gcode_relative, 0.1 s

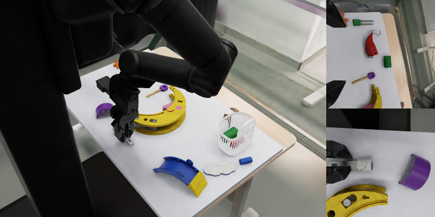R 74 2 16, -1 14 -99, 100 5 0, 17. L 245 268 177, 56 -15 -82, -26 -97 0, 105. Camera -320 -720 898, 45 58 -68, 79 -61 0

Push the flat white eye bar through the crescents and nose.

T1 G91 G1 X-0.3 Y-0.4 Z11.7 A0.0 B0.0 C0.0 S0.0
T2 G91 G1 X0.0 Y0.0 Z0.0 A0.0 B0.0 C0.0 S106.0
